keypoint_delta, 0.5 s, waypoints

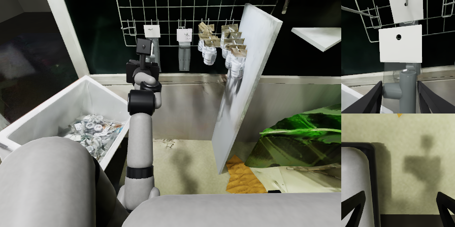R 364 732 128, 9 99 14, 100 -9 2, 89. L -100 307 548, -5 14 99, 98 17 3, 44. Base. Camera 1012, -2 72 70, 100 2 0

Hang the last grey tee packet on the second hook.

R500500500500500500500500500 L510460505445469502532484502 B500500500
